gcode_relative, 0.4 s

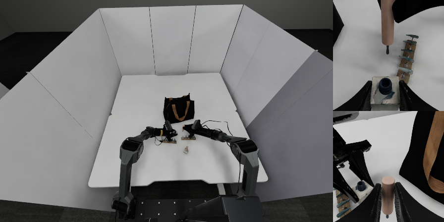R 461 -52 134, 49 81 -32, 86 -51 -1, 13. L 450 20 72, 25 -81 -53, -96 -29 0, 27. Camera -56 78 963, 63 0 -78, -1 -100 -2

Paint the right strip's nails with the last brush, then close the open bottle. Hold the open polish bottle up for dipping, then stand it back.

T1 G91 G1 X1.2 Y0.1 Z-0.7 A-0.3 B1.0 C-0.1 S0.0
T2 G91 G1 X0.0 Y0.0 Z0.0 A0.0 B0.0 C0.0 S0.0
